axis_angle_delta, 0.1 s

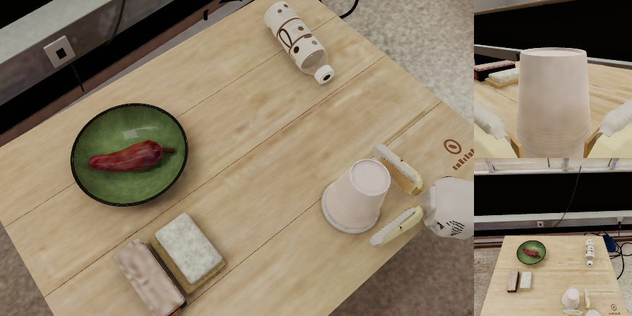R 366 -123 68, 78 63 0, 63 -78 0, 146. Camera 308 216 704, 35 -30 -89, -65 -76 1

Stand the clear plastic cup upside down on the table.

position: -0.1 -0.1 -0.1; rotation: -0.36 0.78 -0.52 0.1; gripper: 14.7
